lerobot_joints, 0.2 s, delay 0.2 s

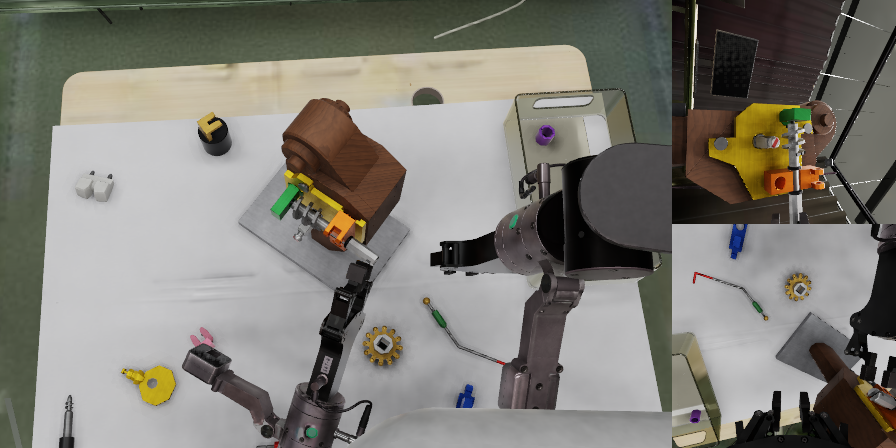R joints 80 50 -98 -123 -23 -10 65, 310 -73 237, 13 22 -97, 2 97 23, 17. L joints 21 12 38 -77 -102 -9 -65, 308 35 213, 85 -31 43, -35 29 89, 19. Camera 112 64 964, 32 -1 -95, -3 -100 0
{"right_j1.pos": 80.2, "right_j2.pos": 49.9, "right_j3.pos": -98.1, "right_j4.pos": -123.3, "right_j5.pos": -22.7, "right_j6.pos": -9.6, "right_j7.pos": 65.2, "right_grip.pos": 24, "left_j1.pos": 20.8, "left_j2.pos": 12.3, "left_j3.pos": 37.9, "left_j4.pos": -77.5, "left_j5.pos": -102.5, "left_j6.pos": -8.8, "left_j7.pos": -64.6, "left_grip.pos": 27}

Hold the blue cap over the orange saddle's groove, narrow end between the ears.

{"right_j1.pos": 86.9, "right_j2.pos": 47.0, "right_j3.pos": -101.7, "right_j4.pos": -122.8, "right_j5.pos": -20.0, "right_j6.pos": -7.6, "right_j7.pos": 66.5, "right_grip.pos": 26, "left_j1.pos": 29.2, "left_j2.pos": 20.4, "left_j3.pos": 38.8, "left_j4.pos": -94.4, "left_j5.pos": -104.2, "left_j6.pos": -9.0, "left_j7.pos": -43.7, "left_grip.pos": 26}
